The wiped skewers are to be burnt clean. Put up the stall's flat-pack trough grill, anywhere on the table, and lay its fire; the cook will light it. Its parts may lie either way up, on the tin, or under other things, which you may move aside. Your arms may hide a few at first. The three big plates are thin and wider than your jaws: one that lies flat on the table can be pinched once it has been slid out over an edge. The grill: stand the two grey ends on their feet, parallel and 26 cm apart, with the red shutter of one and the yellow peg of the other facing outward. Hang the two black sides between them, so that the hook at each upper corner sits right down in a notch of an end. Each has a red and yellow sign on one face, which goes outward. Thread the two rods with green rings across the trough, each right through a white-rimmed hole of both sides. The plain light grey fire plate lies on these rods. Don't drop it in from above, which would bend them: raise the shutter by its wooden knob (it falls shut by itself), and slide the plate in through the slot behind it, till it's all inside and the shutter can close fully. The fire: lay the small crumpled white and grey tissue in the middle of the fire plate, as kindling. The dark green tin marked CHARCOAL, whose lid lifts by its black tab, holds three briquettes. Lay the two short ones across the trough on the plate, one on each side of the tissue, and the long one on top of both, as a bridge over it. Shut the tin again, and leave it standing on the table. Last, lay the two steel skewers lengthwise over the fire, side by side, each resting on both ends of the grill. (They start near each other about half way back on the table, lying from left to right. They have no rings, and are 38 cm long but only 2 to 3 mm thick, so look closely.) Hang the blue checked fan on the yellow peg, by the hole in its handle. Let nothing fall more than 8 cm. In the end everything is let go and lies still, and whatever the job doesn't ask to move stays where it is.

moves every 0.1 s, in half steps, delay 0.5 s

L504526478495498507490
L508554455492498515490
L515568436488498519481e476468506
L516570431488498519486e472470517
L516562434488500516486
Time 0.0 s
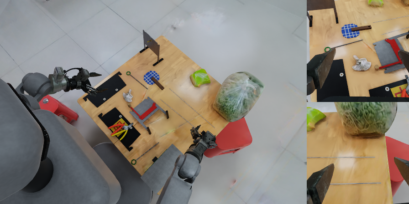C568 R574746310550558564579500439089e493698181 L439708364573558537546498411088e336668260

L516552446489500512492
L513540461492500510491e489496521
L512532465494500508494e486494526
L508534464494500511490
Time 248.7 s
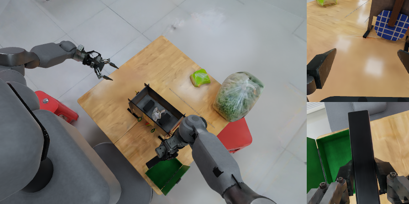C568 R508734274464590476446501584032e562620218 L444746396587539469469494405087e356658354

R502446568504536499490
R501474567501538499490e496472517
R498486569501538499490e496478522
R501498564500538497490
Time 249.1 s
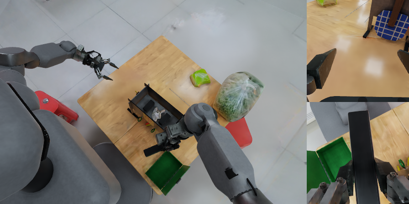C568 R508712284460590484465501594032e562610215 L444746396587539469469494405087e356658354

R500502562500540500490
R495510561501538501490
R495518561500536500490
R493518549500528500490
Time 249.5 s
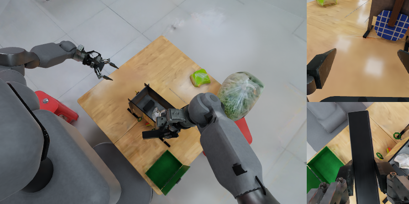C568 R507702296458590495487500599032e561605215 L444746396587539469469494405087e356658354

R495516542501524501490
R497514532501520501490
R497512527500516500490
R496518531500518500490
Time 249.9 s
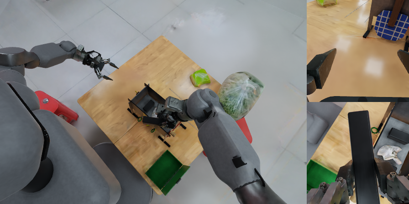C568 R507704310459591508520500598032e561606219 L444746396587539469469494405087e356658354

R497524538501522501490
R494526532500518503490
R494524527499516501490e497504524
R497528532500518500490e496502528
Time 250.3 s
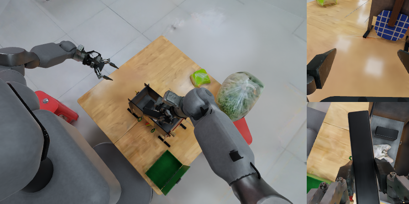C568 R507707317461591515535499594032e561608223 L444746396587539469469494405087e356658354

R501536534499522499490
R498534531500520500490
R494530527500516503490
R496538528500516503490e493502531
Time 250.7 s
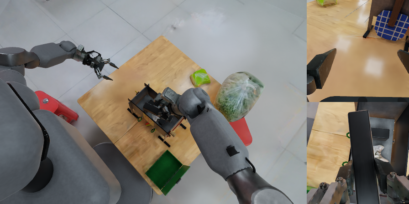C568 R506711324463591521548500587032e561612226 L444746396587539469469494405087e356658354

R497550530500518500490e489502539
R502572514500510497490
R500584506
R499574496e493522528
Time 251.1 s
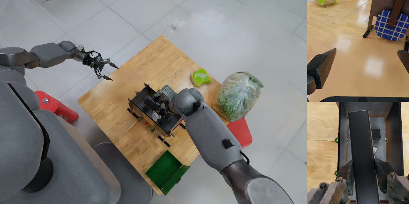C568 R506718330467591525560499580032e560615232 L444746396587539469469494405087e356658354

R497552497e492504526
R503534500
R504526502
R501514501
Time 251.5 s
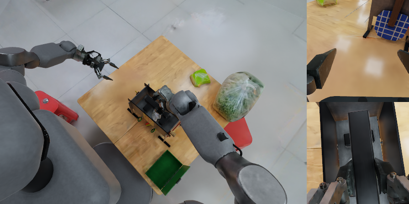C568 R506728335470591530567498574032e559618237 L444746396587539469469494405087e356658354

R500506500e497494508
R500502500500500500514e497486511
R503500500499500499508
R501500501500500500506
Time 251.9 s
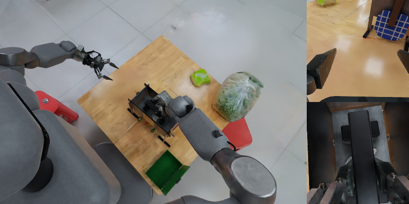C568 R505738335469591529567499574032e558620241 L444746396587539469469494405087e356658354

hold
hold
hold
hold
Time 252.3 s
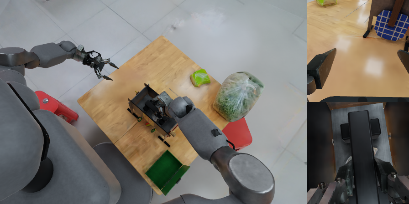C568 R505739335469591529568500574036e557620243 L444746396587539469469494405087e356658354

R501466499
R501430499
R506404492499492499500
R508400476497484497500e497410481
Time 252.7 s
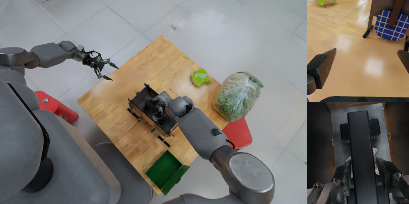C568 R505739335469591529567499574039e557619243 L444746396587539469469494405087e356658354

R519434456494474497500e492416485
R526468436490466495500
R531488427489466494495
R529484431490466495495
R526484428489466497495
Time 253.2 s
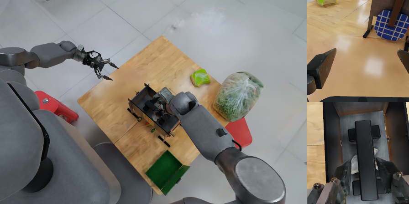C568 R505727332468591526565502576039e558611240 L444746396587539469469494405087e356658354

R526486428489466497500
R525486429489464497500
R525486429489464497500
R523486430490466495495
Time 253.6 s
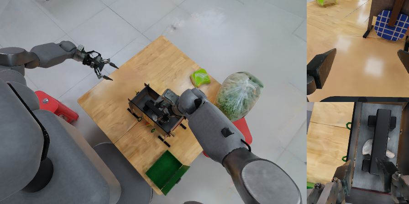C568 R509720320465593512545506589037e557599237 L444746396587539469469494405087e356658354

R522488429489464497495
R521496427489464497495e501494489
R523504430489466497500e502502490
R513510440490470498500
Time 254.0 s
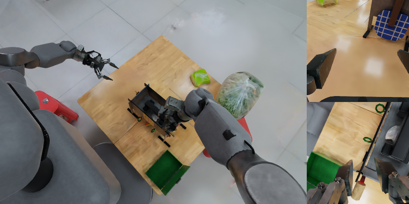C568 R513717307465594497523512597034e556594236 L444746396587539469469494405087e356658354

R511514447492474500500
R508512455493480498500
R508512464493484498500
R506510462494482500500
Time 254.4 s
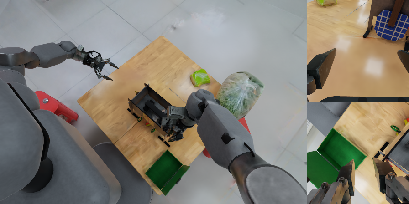C568 R519715290472594479495520598029e555590234 L444746396587539469469494405087e356658354

R509512459493480498500
R509512457493482498500
R508510461494482500500
R506510462494482500500e492490512
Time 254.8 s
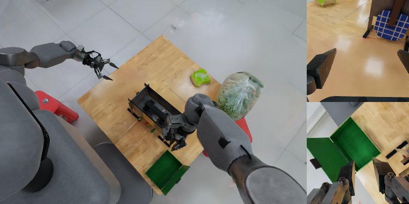C568 R521718281477593470479525594029e555590234 L444746396587539469469494405087e356658354

R506510462493484498500e492488515
R512510460493480498500
R512510457493478498500
R509510462493482498500
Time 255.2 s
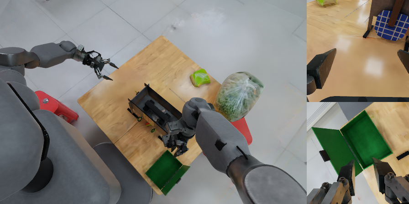C568 R523720274483592464467529590029e555590234 L444746396587539469469494405087e356658354

R505508466494486500500
R508512458492480500500
R511514447490474498500e494494514
R510514445492476500500e492494515
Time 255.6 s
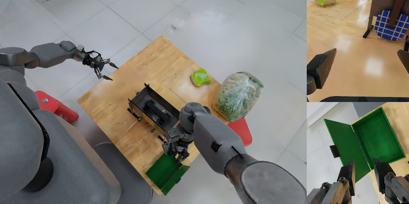C568 R526722266489590458455533583029e554589236 L444746396587539469469494405087e356658354

R510510451492478500500
R509506465493484498500
R503506476496488498500
R501504486497494500500
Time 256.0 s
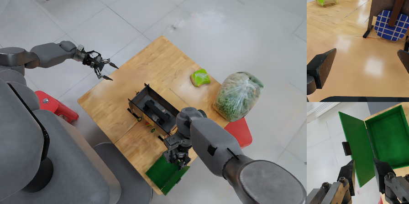C568 R528724259496588453445537575029e554589236 L444746396587539469469494405087e356658354

R497502494
hold
hold
R499512490
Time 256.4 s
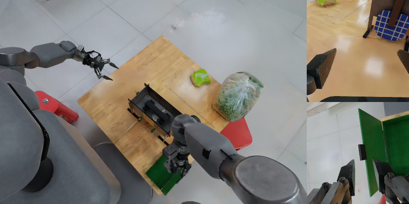C568 R530726251503586449436541565029e553589238 L444746396587539469469494405087e356658354

R499524484
R498528480
R498528480
R500530479
R500530479
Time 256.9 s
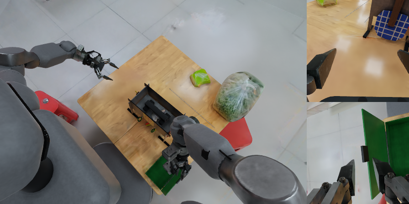C568 R530727250504586449435541564029e553589239 L444746396587539469469494405087e356658354

R489514497500502500495
R478500514500502500495
R473494530500500500495
R473496530
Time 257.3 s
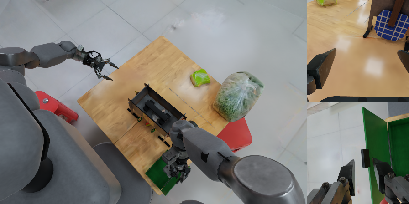C568 R530732247504586449434541563029e554592239 L444746396587539469469494405087e356658354

R473500530
R473502530
R471506531
R470510532
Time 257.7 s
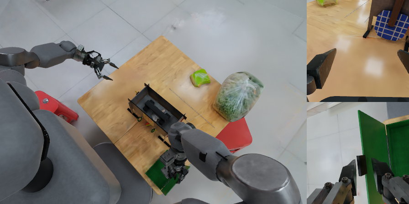C568 R527734247503586448435541564025e554595241 L444746396587539469469494405087e356658354

R464518538500498500508
R460526542500498500508e491546541
R460536542500500500519e494558538
R458544537500500500515
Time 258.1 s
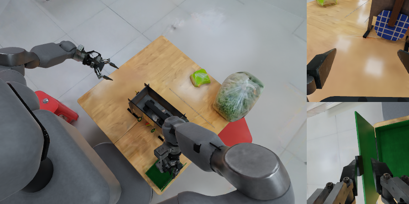C568 R522734252504586448435541564023e552596247 L444746396587539469469494405087e356658354

R469554525500500500536
R477560516500500500529
R485566508500500500526e500576508
R489566502499500499513e503580500
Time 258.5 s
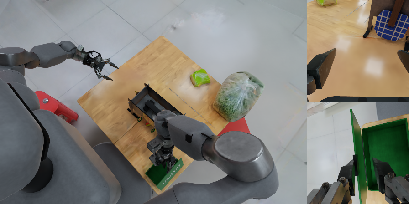C568 R515738259504585448435542564031e550602255 L444746396587539469469494405087e356658354

R487542498499502501506
R490536501
R493538507
R493534504e497544497
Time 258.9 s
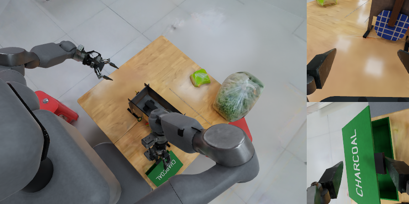C568 R510749264505586448435542564066e548613261 L444746396587539469469494405087e356658354

R496528501e502542490
R494526500
R497524500
R497516500
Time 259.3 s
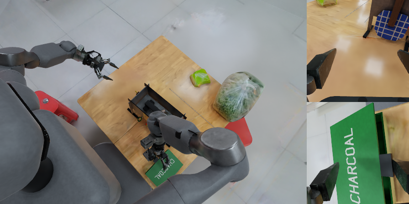C568 R509758265504585448435542564075e548623261 L444746396587539469469494405087e356658354

R497512500
R497512503e499524493
R497516503e500528492
R494516503
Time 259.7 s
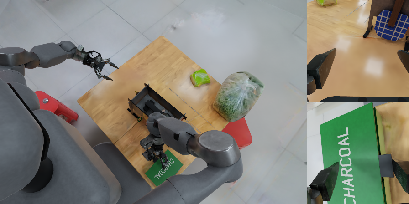C568 R508763265504585448435542564075e547630261 L444746396587539469469494405087e356658354

R494512503
R497506503
R497502503
hold
